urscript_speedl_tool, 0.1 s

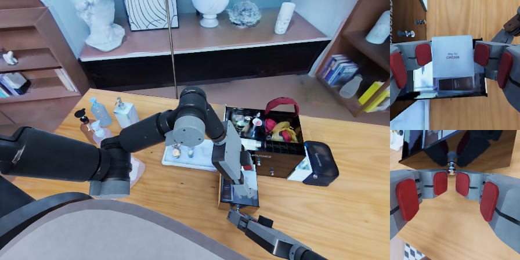R 140 754 187, -42 73 54, 81 56 -14, 13. L 194 647 273, 48 87 -9, -21 1 -98, 55. Base. Head 27 52. Camera 790, -1 79 62, 100 1 0

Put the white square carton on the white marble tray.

speedl(in_tool([-0.005, -0.005, 0.000, 0.00, 0.00, 0.00]), a=5) # right
rq_move(225) # right
speedl(in_tool([0.058, -0.021, -0.220, -0.04, 0.11, 0.08]), a=5) # left
rq_move(127) # left
set_base([0.000, 0.000, 0.00])
set_head([0.00, 0.00])
